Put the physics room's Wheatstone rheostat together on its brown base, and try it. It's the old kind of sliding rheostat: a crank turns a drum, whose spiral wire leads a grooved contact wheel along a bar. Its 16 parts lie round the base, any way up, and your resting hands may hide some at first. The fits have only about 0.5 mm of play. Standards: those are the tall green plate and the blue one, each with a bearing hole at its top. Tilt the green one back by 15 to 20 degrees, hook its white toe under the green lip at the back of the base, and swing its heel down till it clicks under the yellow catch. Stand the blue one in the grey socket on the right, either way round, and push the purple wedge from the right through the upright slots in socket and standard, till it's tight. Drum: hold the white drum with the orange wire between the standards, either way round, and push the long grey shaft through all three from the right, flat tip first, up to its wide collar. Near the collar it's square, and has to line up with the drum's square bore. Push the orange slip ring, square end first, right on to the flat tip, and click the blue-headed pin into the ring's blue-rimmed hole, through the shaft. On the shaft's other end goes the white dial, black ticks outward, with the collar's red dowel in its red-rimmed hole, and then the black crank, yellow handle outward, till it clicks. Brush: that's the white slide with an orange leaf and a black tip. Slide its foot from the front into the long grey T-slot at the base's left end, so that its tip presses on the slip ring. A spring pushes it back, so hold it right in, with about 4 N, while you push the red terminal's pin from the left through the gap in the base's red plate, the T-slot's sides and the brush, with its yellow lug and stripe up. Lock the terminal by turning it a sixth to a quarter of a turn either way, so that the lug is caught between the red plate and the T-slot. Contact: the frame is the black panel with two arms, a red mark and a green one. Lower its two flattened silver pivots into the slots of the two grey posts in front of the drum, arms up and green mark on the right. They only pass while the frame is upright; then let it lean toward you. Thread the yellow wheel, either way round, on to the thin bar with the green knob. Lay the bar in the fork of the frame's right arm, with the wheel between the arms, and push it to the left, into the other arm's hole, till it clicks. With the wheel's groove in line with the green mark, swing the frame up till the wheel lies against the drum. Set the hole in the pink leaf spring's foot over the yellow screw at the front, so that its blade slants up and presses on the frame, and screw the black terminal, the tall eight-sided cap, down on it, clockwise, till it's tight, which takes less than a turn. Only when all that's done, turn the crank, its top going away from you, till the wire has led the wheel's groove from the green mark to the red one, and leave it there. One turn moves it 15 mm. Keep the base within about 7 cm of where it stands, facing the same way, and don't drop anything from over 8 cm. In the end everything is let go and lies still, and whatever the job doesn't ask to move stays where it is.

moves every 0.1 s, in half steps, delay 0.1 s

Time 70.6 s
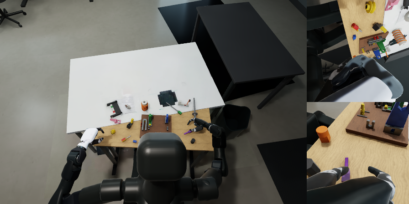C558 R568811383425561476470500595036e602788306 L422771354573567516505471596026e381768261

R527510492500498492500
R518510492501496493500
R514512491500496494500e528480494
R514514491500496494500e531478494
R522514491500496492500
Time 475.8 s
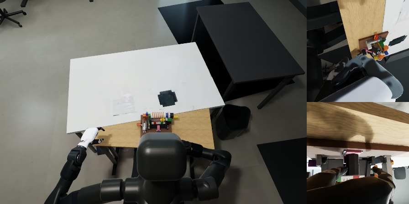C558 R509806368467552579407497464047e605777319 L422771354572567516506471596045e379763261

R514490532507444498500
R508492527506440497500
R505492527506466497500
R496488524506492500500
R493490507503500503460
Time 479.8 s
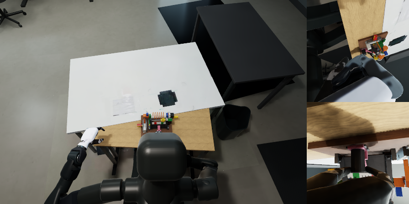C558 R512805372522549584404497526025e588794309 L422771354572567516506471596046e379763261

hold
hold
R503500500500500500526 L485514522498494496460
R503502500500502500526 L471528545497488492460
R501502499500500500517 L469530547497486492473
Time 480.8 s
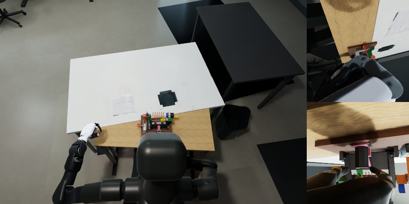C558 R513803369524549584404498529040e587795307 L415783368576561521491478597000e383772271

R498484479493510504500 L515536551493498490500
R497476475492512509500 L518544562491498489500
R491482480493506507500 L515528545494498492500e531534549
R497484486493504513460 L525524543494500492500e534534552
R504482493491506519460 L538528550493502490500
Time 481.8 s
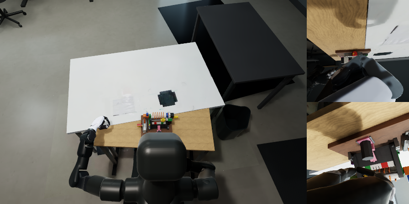C558 R515796363524563574410486541000e585797305 L424799388583554513488494599000e395783293

R507480496495502517500e499510477 L550516537493506493500
R508482494495502517500e498510476 L550510534493508496500
R510482490491502521500 L557514535491508497500e547512555
R508474488489502526500 L566518541489510497500e557512562
R507478493495502517500 L559508531494508494500
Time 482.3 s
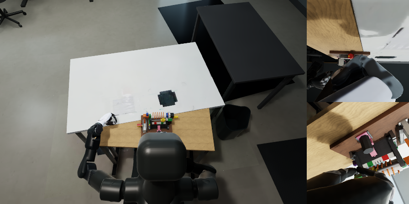C558 R517791361514571569415474545000e585798301 L436805396585553504494503600000e403786305

R508480494495502517500e497508483 L562504528494510497500
R511482494491502521500e497508480 L566508527490512499500
R514476494491504524500 L573508531489514500500
R506482494493502516500 L557502524493510499500e552504544
R507486498490502516500 L557498521493510502500e556504542
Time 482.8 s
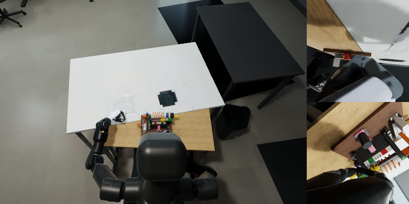C558 R520786360504577564421463549000e586799299 L451808402585552491503512599000e414785318

R510490501488502519500 L573500519492512500500
R514484505489504523500e498504490 L590500522490516502500
R511488505493504516500e495506487 L564496517493512502500
R513496507490506513500 L560492516493512504500
R510502507486504517500 L568496512490514507500e555484544
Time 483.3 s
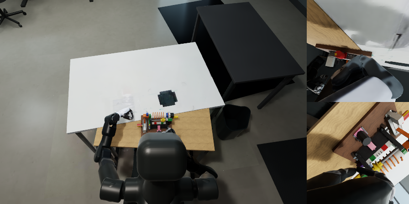C558 R523785361496582557428458555000e586800298 L464809405583552480512519598000e424784326

R514502514484508520500 L580494515490516507500e565478551
R510500510490506513500 L568490510494514500500
R516504515486508514500 L565490507493514504500
R519510521478510523500 L568496504490516510500
R528512529475514526500e486508495 L555508506495512509500
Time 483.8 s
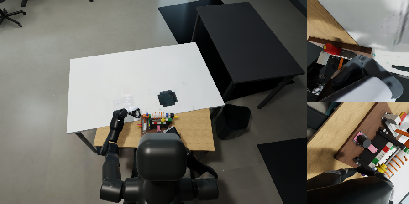C558 R526787364483589543439456566000e586800298 L478810407576555466520529594000e434780335

R529512530475514526500e477510492 L545518505497510503500
R526512528474514528500 L520518502
R523516525474514528500 L506512500
R526512528475516526500e476506502
R526512528475516526500e469508504
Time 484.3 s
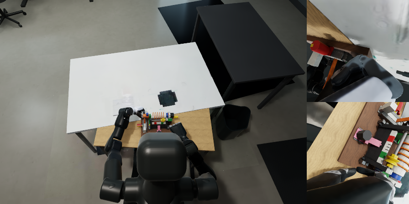C558 R532791370470591528455461580000e584800297 L485812407574555461525531592000e439778338

R522512529475516529500 Le508506497
R519512529475514529500 Le511506497
R525510535475514529500
R526508539477514530500e474498522 L504504496
R527506547478516529500e471498528
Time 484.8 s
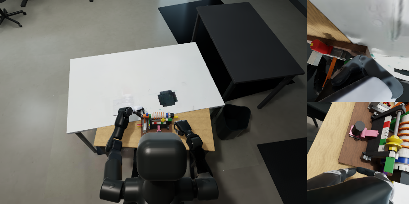C558 R539795376451586512474472592000e580801300 L484812408574556463524530592000e440778338

R522506552478514532500
R520504555480512533500
R527502559481514532500
R528502560480514530500
R527500562480514530500
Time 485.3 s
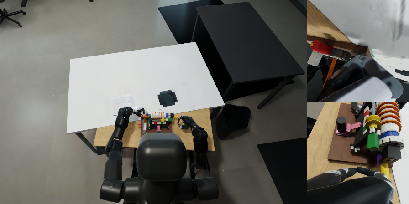C558 R546799387431573503491487599000e577799306 L484812408574556462524530592000e440778338

R526508563481514532500e487478548
R524518564481512532500e488476547
R511540549485506524500
R495554534490500516500
R488556522493498510500
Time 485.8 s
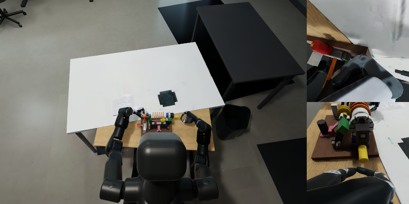C558 R552806400417556500501503600000e576795315 L484812408574556462524530592000e440778338

R489538514496498507500
R476516510
R466504509500500503500
R461502507
R465502505
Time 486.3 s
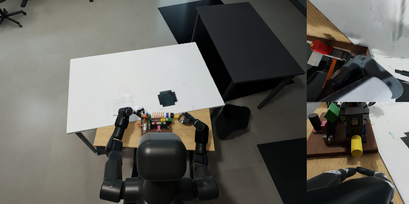C558 R548814402415553498501506600000e573795316 L484812408574556462524530592000e440778338

R475500503
R479498502 Le510506498
R480496503 Le510506498
R479494502 L504500498
R479494502
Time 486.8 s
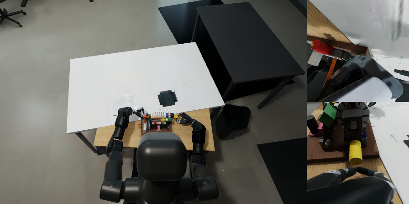C558 R544815402415552498501507600000e570795316 L484812408574556463524530592000e441779338

R479494502
R483496503
R489494503
R494494503
R497494503
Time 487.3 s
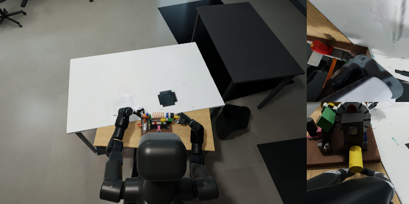C558 R541815402415552497501506600000e568795316 L484812408574556462524530592000e442779338

R497494503
R497494503
R497496503
R497496503
hold
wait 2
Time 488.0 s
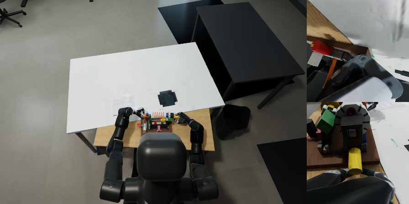C558 R541814403414552498501506600000e568795316 L484812408574556462524530592000e442779338

hold
L500502500
L500508500
L500512500
L500516500
L500516500
L499516501
L499514501
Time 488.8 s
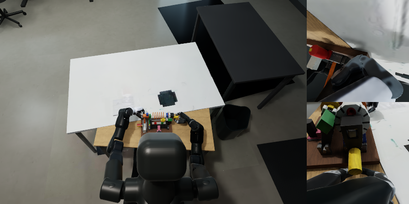C558 R541814403414552498501506600000e568795316 L484814408574556462525530592000e442780337

L500516500
L497520494
L496524490
L496524490
L493526487
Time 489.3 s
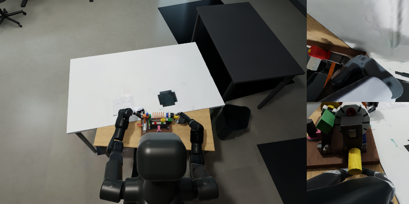C558 R541814403414552498501506600000e568795316 L484814408574556463525528593000e442780337

L493530485
L493532485494498503500
L491536486494498503500
L491538486494498503500
L491540486493498504500e503502497
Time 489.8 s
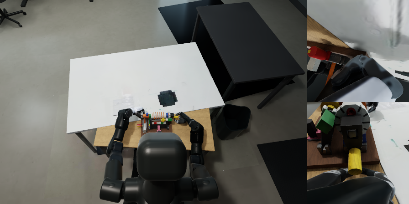C558 R541814403414552498501506600000e568795316 L484814408574556464525526593000e442781336

L491542486493498504500e504502498
L493542485493498504500
L491542486492498503500e504502498
L491542486492496503500e504502498
L493542485492496506500
